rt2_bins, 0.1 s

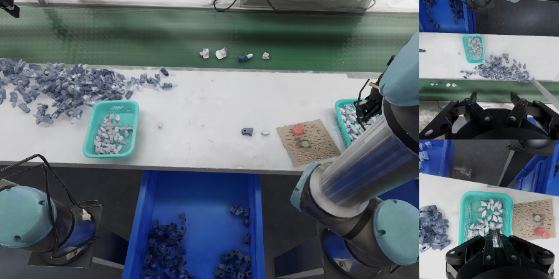R 373 -478 81, 0 1 -100, -16 99 1, 13. L 368 455 425, 47 2 -88, -2 100 1, 88. Camera -118 -16 750, 51 3 -86, 4 -100 -1

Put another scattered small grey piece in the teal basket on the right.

0 128 128 124 128 128 128 255 128 128 128 128 128 128 0
